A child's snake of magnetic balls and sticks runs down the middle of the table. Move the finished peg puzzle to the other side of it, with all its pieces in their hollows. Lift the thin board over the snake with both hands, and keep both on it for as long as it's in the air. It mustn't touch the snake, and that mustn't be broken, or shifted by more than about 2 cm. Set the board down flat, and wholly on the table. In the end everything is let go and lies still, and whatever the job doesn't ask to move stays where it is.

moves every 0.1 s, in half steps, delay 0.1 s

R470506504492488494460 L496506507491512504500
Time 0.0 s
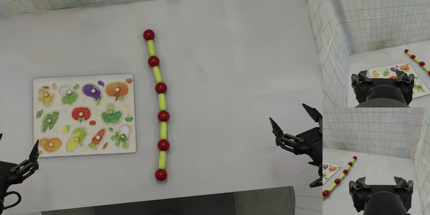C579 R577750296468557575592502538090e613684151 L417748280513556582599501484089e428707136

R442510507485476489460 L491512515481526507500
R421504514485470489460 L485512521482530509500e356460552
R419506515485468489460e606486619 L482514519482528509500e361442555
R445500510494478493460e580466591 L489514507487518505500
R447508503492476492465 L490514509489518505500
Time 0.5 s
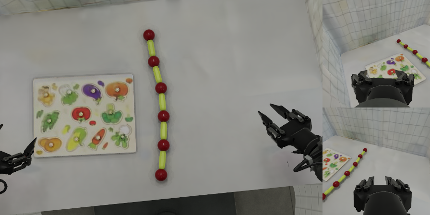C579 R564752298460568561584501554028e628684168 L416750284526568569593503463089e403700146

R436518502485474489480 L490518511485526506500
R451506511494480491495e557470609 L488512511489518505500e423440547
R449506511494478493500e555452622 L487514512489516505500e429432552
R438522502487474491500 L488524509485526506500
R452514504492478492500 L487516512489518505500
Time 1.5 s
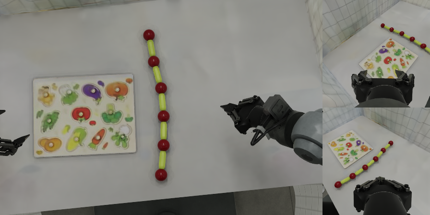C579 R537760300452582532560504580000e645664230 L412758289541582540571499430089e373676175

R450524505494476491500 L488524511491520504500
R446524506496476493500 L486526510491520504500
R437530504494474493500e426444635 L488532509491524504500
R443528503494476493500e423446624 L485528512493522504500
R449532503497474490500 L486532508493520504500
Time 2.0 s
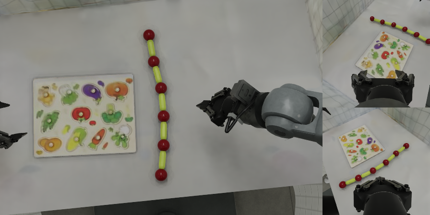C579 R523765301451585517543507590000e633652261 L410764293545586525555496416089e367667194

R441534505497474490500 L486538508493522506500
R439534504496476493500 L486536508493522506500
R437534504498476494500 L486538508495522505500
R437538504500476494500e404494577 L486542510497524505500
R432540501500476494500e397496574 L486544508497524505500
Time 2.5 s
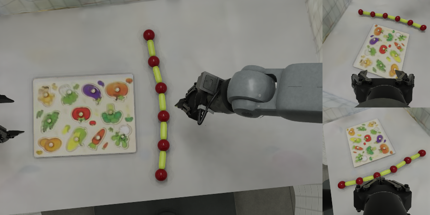C579 R509773303454589506525507597000e614649283 L408773296545589512536494407089e366660213

R436546500500476492500 L484546510500522506500
R436546500502476493500 L484548508500520508500
R440542501504478493500 L485546506500520508500
R456528499501484496500 L489530505502514506500
R465526499501488498500 L490526503501510504500
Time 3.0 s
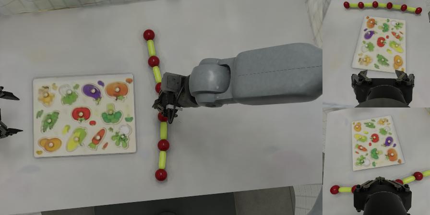C579 R494783304459591499507504600000e592650297 L405783298542591504517496402089e369658228

R470526504505490497500e445504519 L492528502501510504500
R468524498503490497500e445502519 L495526503501508504500
R477520498503492497500 L494520502503506503500
R482516501503494497500 L494516502503506503500
R485514500501494498500 L498514499501506502500
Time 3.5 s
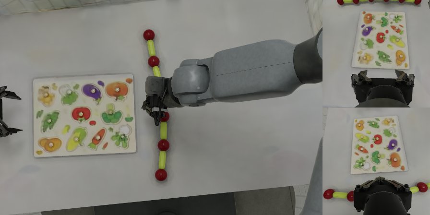C579 R487789304461592498499502600000e581652301 L403789299539592503510499401089e370659233

R488512501 L498512501
R490510501502496499500 L496510501501504502500
R489508499 L496510501
R488508501502496499500 L498508501501504502500
R488508501 L498510501
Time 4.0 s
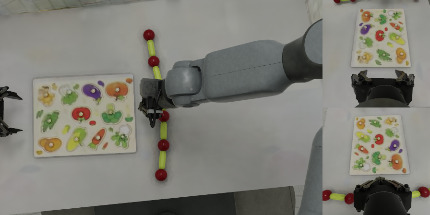C579 R485791304462593498496500600000e578654302 L403791300538593502507500400089e371659235

R492504500 L501506502
R496502499
hold
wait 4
R502522499 L503522503
R504538501 L505540505500502500500
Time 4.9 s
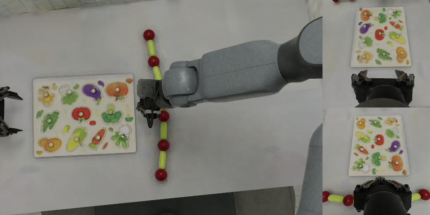C579 R483793305462592498495499600000e576656302 L403794301538593502506500400089e372661238

R510544497 L504540501
R506538498 L501532502
R504530499 L499526502
R504524499 L498520501
R504520501e506524498 L498516501
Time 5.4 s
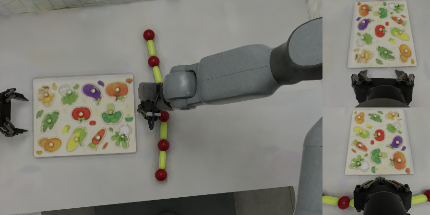C579 R484801304462592498495500600000e574661303 L404802301537593501505500400089e374664243

R504518501e508524498 L500514500
R502514499 L500510500
R502510499 L500508500
R502508499 L500506500
R500506500 L500506500
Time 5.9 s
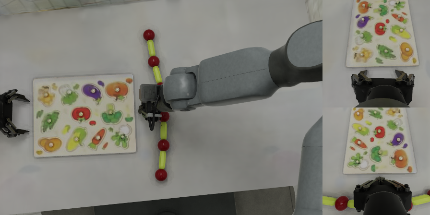C579 R484804304462593498495500600000e575665303 L404804301537593501505500400089e375665244

R501504502 L500504500
R501504502 L501502502
R502504499 L501502502
R502504499e508512498 L500504500
R502504501e508512498 L500504500e505494511
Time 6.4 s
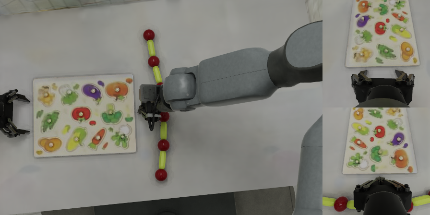C579 R484805304462593498494500600000e574665303 L404805301537593502505500400089e375666245

R502504501 L499504498e505494513
R504504501 L497504495
R506504498 L497504495
R506504498 L497504495
R506504498 L497504495
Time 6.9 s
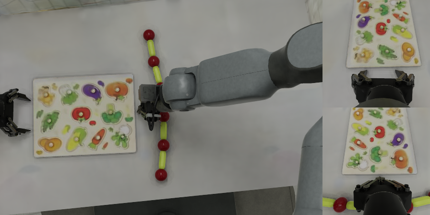C579 R484805304462592498495500600000e575667303 L404805302538593502505500400090e376665246

R506504498 L496504493
R506504498 L496504493
R506504498 L497504495
R506504498 L497504495
R502502501499502498500 L498502492
R501500504 L502500491
R497500503 L506500492
R494500502 L509500494
R487500499 L512500497500502500500
R483500498 L516500500
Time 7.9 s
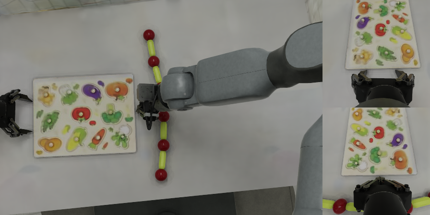C579 R483805305462593498495500600000e574667303 L406805301538593502505500400090e376665246

R479494497499500502500 L521498501501502498500
R474490496500500506500 L527496501501504496500
R468482496500500506500 L535490499500504494500
R462474496500498508500 L541486500500504492500
R458462497501498510500 L546474500499504490500
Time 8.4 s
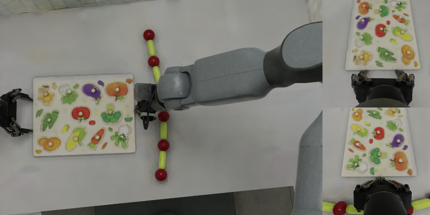C579 R482805305463593498496501600000e573667303 L406805302537593502505501400090e376664246

R451448496501498512500e508490500 L551464499501506489500
R451428501501498512500 L552446501501506489500
R446412500501498512500 L551434499501506489500
R447404502504498514500 L549426499501506489500
R450404499504496514500 L548426496501506489500
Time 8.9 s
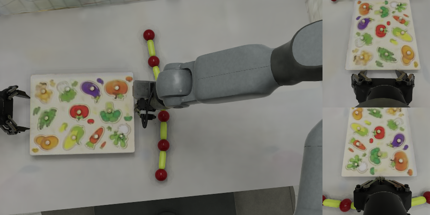C579 R482796304464593498496501600000e576662303 L406796302537593502505500400090e374660242

R452428498501496512500 L551450497501506489500
R451452501501498512500 L549476498501506489500
R450468497502498514500 L548488496499506490500
R450468497502498514500 L548488496499506490500
R450468497502498514500e490490501 L548488496499506490500
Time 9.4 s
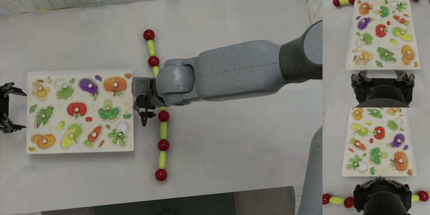C579 R482790304464593498496500600000e578657302 L407789302537593503505501400090e372657238

R450468499501498512500e490490501 L548488496499506490500
R452470498501496512500 L548488496501506489500
R451470496501496512500 L551488497501506489500
R452470498501496512500 L551488497501506489500
R452470498501496512500 L549486498499506488500
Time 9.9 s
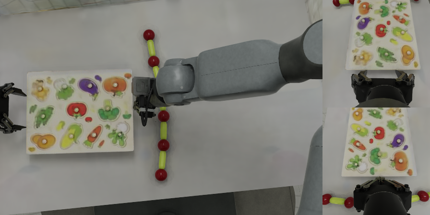C579 R482790304464593498496501600000e578657302 L406789302536593503505501400090e372657238

R452470498501498512500 L549486498499506488500
R450470499503498512500 L549486498501506489500
R450472499503498512500 L549488499501506489500
R451470496501496512500 L551488497501506489500
R451470496502496514500 L550488495499506490500
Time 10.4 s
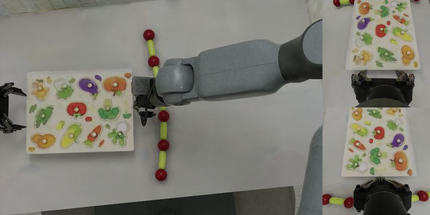C579 R482790305464593498496500600000e578657302 L406789302537593503505501400090e372657238

R451470496502496514500 L548488496499506490500
R451470496501498512500 L548488496501506489500
R451472496501498512500 L551486497501506489500
R471468499501496512500 L574484499501506487500
R492466500502496514500 L596482504501506487500
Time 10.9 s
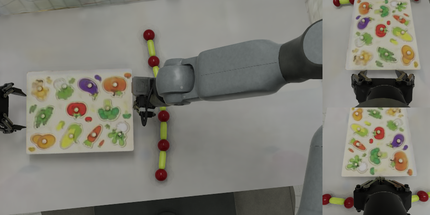C579 R482789305464593498496500600000e579656302 L407789302536593503505501400090e372657238

R514466507502498514500 L618480508501506487500
R524468506499498513500 L628478508499508488500
R522468505499498513500e539470484 L626476506501508487500
R522470507501498512500e539472482 L626478506501508487500
R524470506501496512500 L629480503501506487500
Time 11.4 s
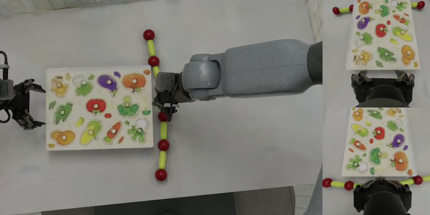C579 R497789307463593498496500600000e589652298 L422789304536593503505501400090e375657244

R520472505501498512500 L625480503501506487500
R520472505501498512500 L625480503498506486500
R524472504500496515500 L627480502498508486500
R520472505500496515500 L623478503501508487500
R520472505501498512500 L623478503501508487500
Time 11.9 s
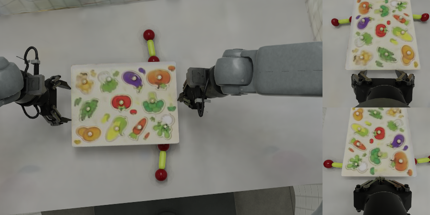C579 R515789310463593498495500600000e600648292 L439789307536593502505500400090e379657253

R522472507501498512500 L625478503501506487500
R520474505499496513500 L622478501501506487500
R520474505499496513500e545498468 L622478501501508487500
R523474508501498512500e549500465 L625476505501508487500
R519474508502498514500 L623476503501506487500
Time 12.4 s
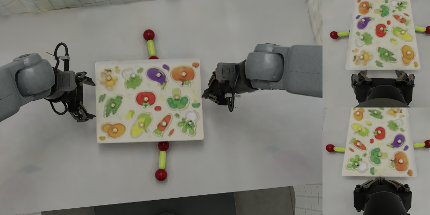C579 R532788312464593497495501600000e611646285 L457789310536593503505501400090e386659262

R519474508502498514500 L622476501501506487500
R520476507501498512500 L626474500501506487500
R519476508501496512500 L622474501500508485500e536520536
R518476506502496514500 L622474501500508485500e538520535
R519474510502498514500 L625474503499506488500
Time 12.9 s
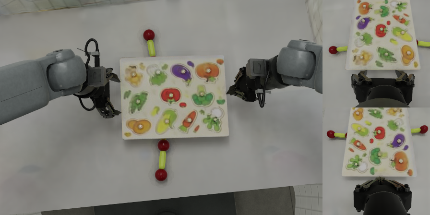C579 R549789315464593498495501600000e620645278 L474789312536593503505501400090e394662270

R517476510501498512500 L623474503501506487500
R516474512501496512500 L621474504501506487500
R517474510502496514500 L624474501501506487500
R518478512502498514500e529508468 L623472503500508485500
R517478510501498512500e527510470 L622472501500508485500e566492541
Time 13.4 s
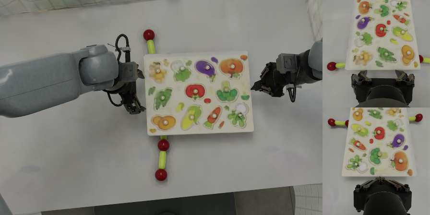C579 R567789317464593497495501600000e626646271 L491789315536593503505501400090e405666279

R516478514504496514500 L624474501501506487500e573488543
R510476514504496514500 L618474502501506487500
R509486512502496514500 L617482498499506488500
R512494515502496514500 L622490499501506487500
R511502512503498512500 L621490495500506485500e571510527
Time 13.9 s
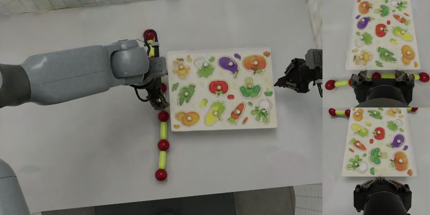C579 R583789320463593498495501600000e630648266 L508790318536593503505501400090e418667286

R492520508503496512500 L605508491498506486500e566514522
R470530506502496514500 L584522490498506486500
R458530505501496512500 L575526487498506486500
R453520508501496512500 L570516490498506486500
R446502508502494514500 L563498490501506487500
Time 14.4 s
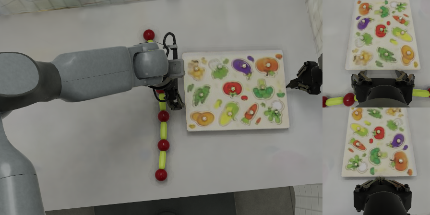C579 R594799321464593498496501600000e629653268 L518799319537593502505500400090e430672290

R444498508502494514500 L555494488501504487500
R446498508503496512500 L549496489501504487500e520500505
R448500505503496510500 L546496488499506490500e522500507
R448494505501496512500 L545488490499506490500
R451492509501496512500 L543488491499504490500
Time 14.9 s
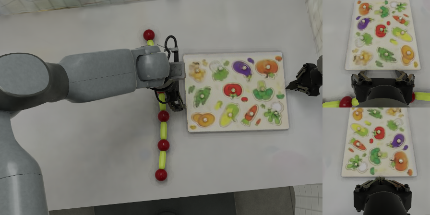C579 R594804321463593498496501600000e628656271 L519803319537593502505500400090e433675290

R454490508503498510500 L541490489499504490500
R458492507502498508500 L539490490500504492500
R460492506502498508500 L535490491500504492500
R464494505502498508500 L530492490500504492500
R466494505502498508500 L530492490500504492500
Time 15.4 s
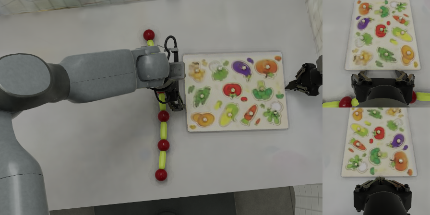C579 R594805322463593498496500600000e627657272 L519804319537593502505501400090e433675290

R466492505500498508500 L530490490498504494500
R466492505500498506500 L530490490498504494500e511494503
R466492505502498506500 L532488489500504492500
R466492503502498508500e501504498 L532488489500504492500
R466492503502498508500 L532488488498504492500
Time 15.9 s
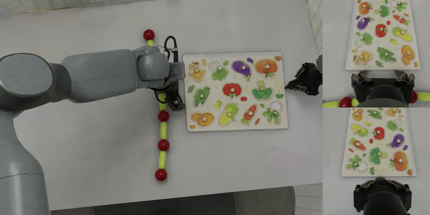C579 R594805322463593498496501600000e627657272 L519805319537593502505501400090e434675291

R466492503502498506500 L532486488498502492500
R468492502502498506500 L532486488498502492500
R468492502500498506500 L532488488500504492500
R465492501500498508500 L532488488500504494500
R466492503502498508500 L532486488498504492500
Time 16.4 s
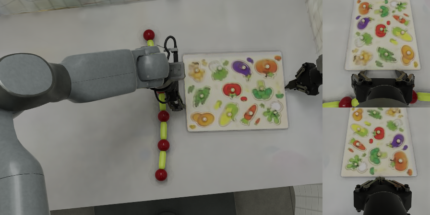C579 R594805322463593498496501600000e627657271 L519805319537593503505501400090e433675291

R466492503502498508500 L532488488498504492500
R474494503502498506500 L520494491498502494500
R483494505 L511500493499502498500
R490496503501500502500 L502502493
R501498502 L495504495500500500500
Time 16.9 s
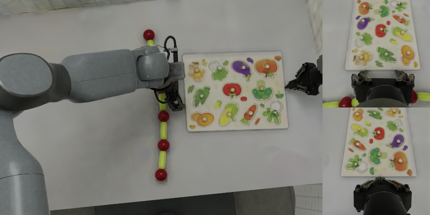C579 R594805322463593498496500600000e627658271 L519805319537593502505501400090e433675291

R505494503 L488502495
R509492502 L484498494
R513478503 L481482497
R513464503 L484464500
R511444501 L488444501
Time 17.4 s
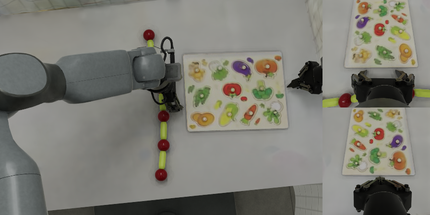C579 R596801323462593498495500600000e629655268 L516802319537593502505501400090e430671290

R508430500 L491430498
R505422505 L492424500
R506422507 L492424500
R502452506 L496454499
R499482504 L498484499
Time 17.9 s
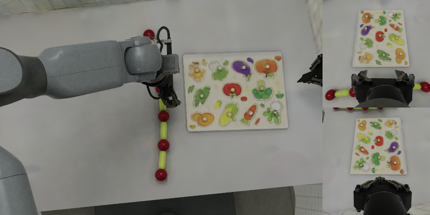C579 R598785323462593498495500600000e634649260 L514786319537593503505501400090e425662289

R499500496 L497500495
R501502496 L496502499
R501502496 L496502499
R501502496 L496500499
hold
hold
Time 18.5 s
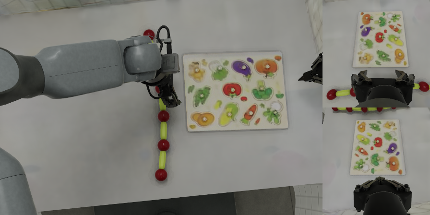C579 R598784323462592498496500600000e635649259 L514786318537593502505501400090e425661289

hold
hold
hold
hold
hold
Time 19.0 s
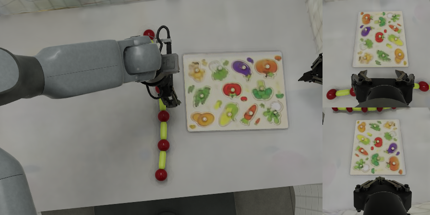C579 R598784323462592498496500600000e635649259 L514786318537593502505501400090e425661289

hold
hold
hold
hold
hold
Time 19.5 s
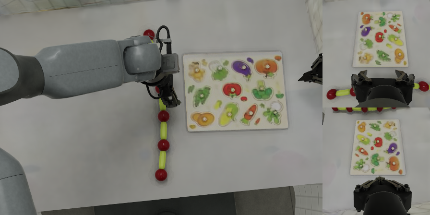C579 R598784323462592498496500600000e635649259 L514785318537593502505501400090e425661289

hold
hold
hold
hold
hold
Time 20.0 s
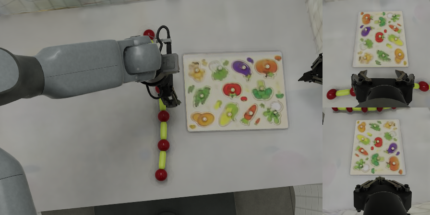C579 R598784323462592498496500600000e635649259 L514785318537593502505501400090e425661289

done
